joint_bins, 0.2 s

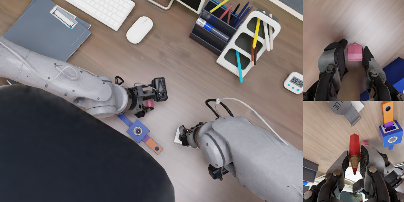R joints 44 -68 -63 -122 -153 -6 -22, 297 -109 154, 2 23 -97, -87 49 10, 18. L joints 34 -48 6 -109 33 26 -33, 322 46 38, 35 -40 -84, -75 -67 1, 23. Camera 194 -44 967, 15 9 -98, 54 -84 0

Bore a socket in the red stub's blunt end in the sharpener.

128 128 128 128 128 128 128 0 128 128 128 128 129 128 128 93
